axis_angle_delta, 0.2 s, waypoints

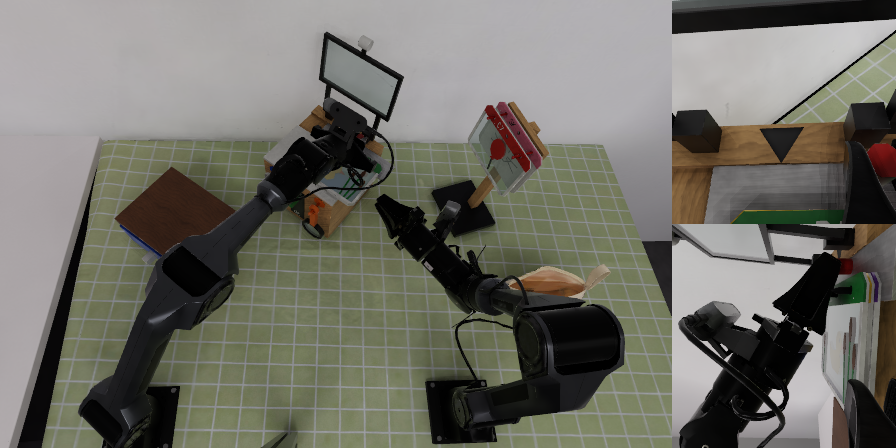R 362 -149 183, 79 61 -1, 0 -1 -100, 13. L 509 -106 192, 69 -54 -49, -61 -79 1, 15. Camera -9 4 851, 44 -8 -90, -2 -100 7

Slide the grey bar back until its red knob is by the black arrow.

right rotation: 0.30 0.27 -0.91 0.1; gripper: 1.5
left gripper: 0.8
